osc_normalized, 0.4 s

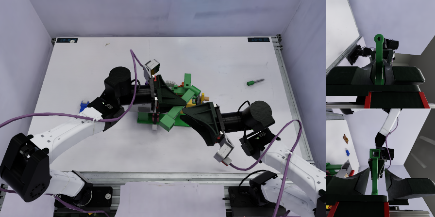R 172 -45 313, -16 98 8, -4 -9 100, 45. L 221 -37 308, 12 -99 -9, -4 -9 99, 16. Camera -155 3 955, 48 2 -88, 0 -100 -2

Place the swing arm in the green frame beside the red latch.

[0.018, 0.089, -0.031, -0.008, 0.009, 0.009, -0.08, 0.000, 0.000, 0.000, 0.000, 0.000, 0.000, 1.00]
